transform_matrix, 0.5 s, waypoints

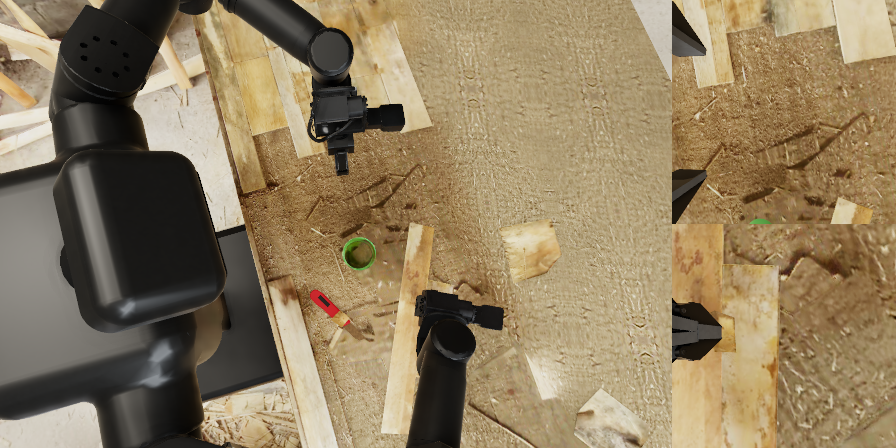R 421 -172 33, -1 -1 -100, -43 -90 1, 0. L 324 227 149, 0 0 -100, -17 -98 0, 100. Camera 218 -114 1064, 6 19 -98, 96 -28 0
right matrix: 0.901 -0.433 -0.006 0.421 -0.433 -0.901 -0.008 -0.172 -0.002 0.010 -1.000 0.033; gripper: 0.000
left matrix: 0.985 -0.173 0.003 0.324 -0.173 -0.985 -0.003 0.227 0.003 0.003 -1.000 0.149; gripper: 0.100

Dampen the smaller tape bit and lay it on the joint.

right matrix: 0.726 -0.688 -0.003 0.312 -0.688 -0.726 0.002 -0.151 -0.003 0.001 -1.000 0.063; gripper: 0.025
left matrix: 0.985 -0.175 0.007 0.324 -0.175 -0.985 0.003 0.227 0.007 -0.004 -1.000 0.148
